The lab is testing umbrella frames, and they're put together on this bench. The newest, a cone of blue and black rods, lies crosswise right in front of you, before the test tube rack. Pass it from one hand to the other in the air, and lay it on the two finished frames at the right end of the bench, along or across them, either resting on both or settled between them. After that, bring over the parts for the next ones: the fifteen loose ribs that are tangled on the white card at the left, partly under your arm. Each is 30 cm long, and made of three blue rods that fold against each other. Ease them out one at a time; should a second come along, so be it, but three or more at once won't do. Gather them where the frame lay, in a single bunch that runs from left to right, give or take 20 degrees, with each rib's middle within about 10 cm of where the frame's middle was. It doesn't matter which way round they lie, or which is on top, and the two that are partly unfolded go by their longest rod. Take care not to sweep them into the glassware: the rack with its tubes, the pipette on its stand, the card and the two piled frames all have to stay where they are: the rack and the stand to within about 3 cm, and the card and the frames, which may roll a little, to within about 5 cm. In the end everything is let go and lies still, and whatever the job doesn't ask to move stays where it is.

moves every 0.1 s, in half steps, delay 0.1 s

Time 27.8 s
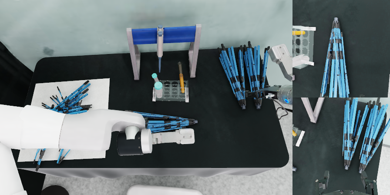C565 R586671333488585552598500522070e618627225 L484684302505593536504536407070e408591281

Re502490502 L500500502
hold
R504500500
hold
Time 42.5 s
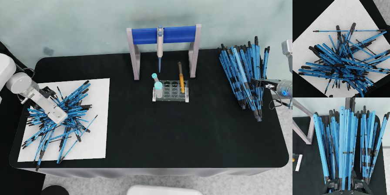C565 R590675345488577563599514502027e618625228 L385671331484598513438500421049e375589248

R532516547501514484490 L490504503e498512500
R527524550501512488490
R520530548501508490490
R516534543501506494490
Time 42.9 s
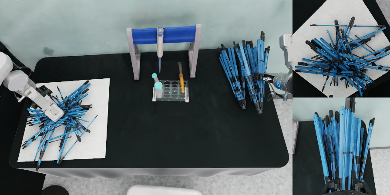C565 R597679355502577564600503493027e613629236 L383672332484598512439500421049e375590249

R507532537
R507528530500502498490
R504522524
R498518520
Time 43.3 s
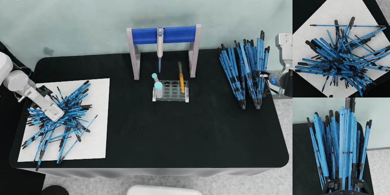C565 R600686362505577564600501490027e609632242 L383672332484598512439500421049e375590249

R499516516
R499512512
R499510510
R497508512
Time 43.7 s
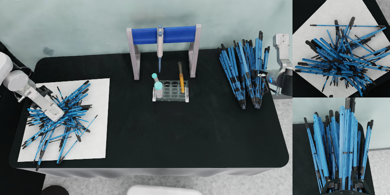C565 R601689364505577564600501490027e608633244 L383672332484598512439500421049e375590249

R497510512
R497508512
R499504506
R498500504
